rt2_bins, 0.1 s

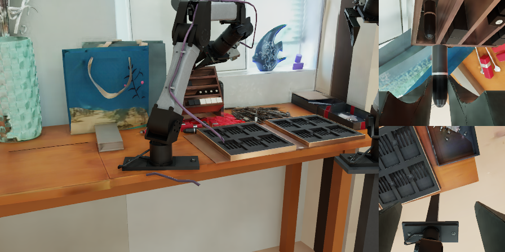R 273 -354 304, 48 0 -87, -2 -100 -1, 87. L 388 192 213, 49 55 -68, -52 -45 -73, 17. Camera -1015 268 444, 95 -3 -31, -4 -100 0

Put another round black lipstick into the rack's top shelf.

0 128 128 128 128 128 128 0 129 127 127 126 129 127 250
